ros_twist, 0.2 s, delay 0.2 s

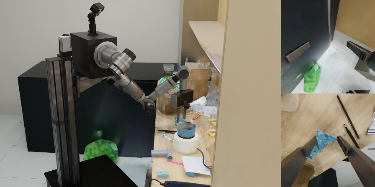R 441 -433 59, -1 0 -100, -98 -20 1, 50. L 590 401 -86, 72 2 -69, 3 -100 0, 92. Base. Head -39 39. Camera -667 -1769 852, 49 80 -34, 85 -52 0

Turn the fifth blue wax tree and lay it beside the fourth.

right_twist: {linear: {x: -0.008, y: 0.048, z: -0.006}, angular: {x: -0.01, y: 0.00, z: -1.59}}
right_gripper: {position: 0.040}
left_twist: {linear: {x: 0.000, y: 0.000, z: 0.000}, angular: {x: 0.00, y: 0.00, z: 0.00}}
left_gripper: {position: 0.092}
cmd_vel: {linear: {x: 0.000, y: 0.000}, angular: {z: 0.00}}
head: {pan: 0.00, tilt: 0.00}
